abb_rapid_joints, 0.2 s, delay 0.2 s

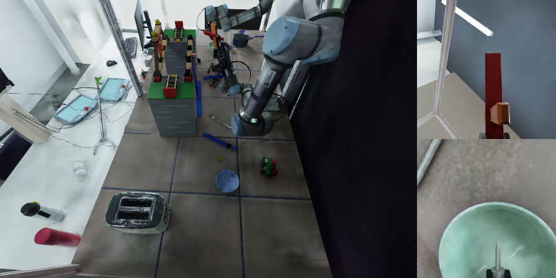R joints 70 -100 92 -79 136 -36, 386 -744 65, -21 1 -98, 79 -59 -18, 14. L joints -18 -130 -85 -233 -68 301, 371 47 492, 37 -61 70, -70 31 64, 20. Camera 384 1118 1019, 2 -57 -82, -100 -5 1
T_ROB_R: MoveAbsJ [70.0,-99.9,92.2,-78.8,136.2,-36.3], vmax, fine, tool0;
T_ROB_R: g_MoveTo 13.8;
T_ROB_L: MoveAbsJ [-18.1,-130.2,-84.8,-232.8,-67.7,301.3], vmax, fine, tool0;
T_ROB_L: g_MoveTo 19.7;

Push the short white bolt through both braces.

T_ROB_R: MoveAbsJ [71.4,-100.1,94.4,-82.3,136.3,-38.3], vmax, fine, tool0;
T_ROB_R: g_MoveTo 0.2;
T_ROB_L: g_MoveTo 0.1;
